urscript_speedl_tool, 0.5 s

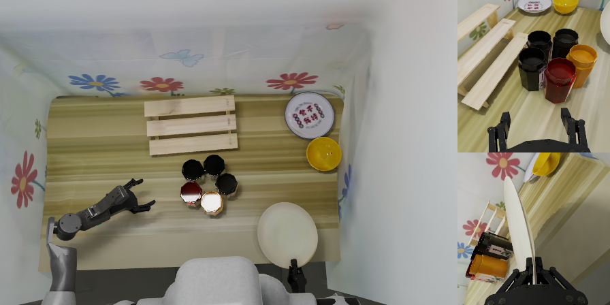R 207 1422 -9, -7 20 98, 58 81 -12, 4. L -265 1346 203, 74 50 46, 53 0 -85, 72. Camera 1502, 0 97 24, 100 0 0

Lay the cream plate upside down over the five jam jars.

speedl(in_tool([0.031, -0.125, 0.106, 0.45, 0.04, -1.19]), a=5) # right
rq_move(255) # right
speedl(in_tool([0.000, 0.000, 0.000, 0.00, 0.00, 0.00]), a=5) # left
rq_move(0) # left
